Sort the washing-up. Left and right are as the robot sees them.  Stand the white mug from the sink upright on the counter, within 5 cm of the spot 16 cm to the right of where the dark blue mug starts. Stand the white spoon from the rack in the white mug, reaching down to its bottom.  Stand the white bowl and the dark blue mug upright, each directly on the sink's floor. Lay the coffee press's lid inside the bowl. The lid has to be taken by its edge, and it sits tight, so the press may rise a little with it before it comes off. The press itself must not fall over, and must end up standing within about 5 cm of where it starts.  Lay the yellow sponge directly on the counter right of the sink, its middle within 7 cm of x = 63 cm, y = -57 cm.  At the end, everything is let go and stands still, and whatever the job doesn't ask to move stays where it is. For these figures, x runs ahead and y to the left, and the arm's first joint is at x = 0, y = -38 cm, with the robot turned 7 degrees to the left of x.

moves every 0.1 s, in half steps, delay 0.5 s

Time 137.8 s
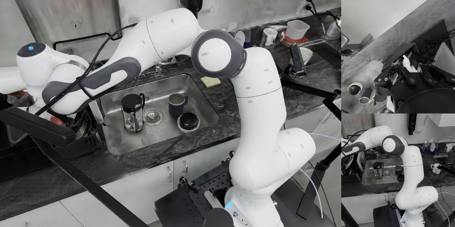C549 R400671376490599497403491524044e526585376

R502502499500500500475
hold
hold
hold
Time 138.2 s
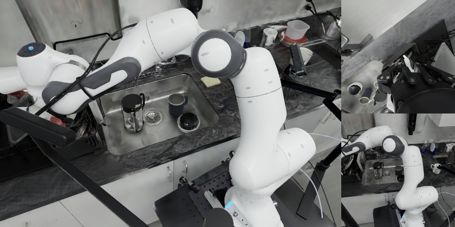C549 R400671376490599497403491524026e526585376

hold
R502486499500500502490
R505468497500500506490
R507450498500500506490
R506438500500500506490
R507432498
R506428500501500504490
R506426500
R506426500
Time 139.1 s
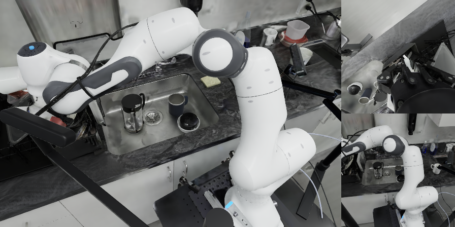C549 R400670376489599497403490524026e527584376

R506426500
R504426499
R499410510486496498490
R496396522476496498490
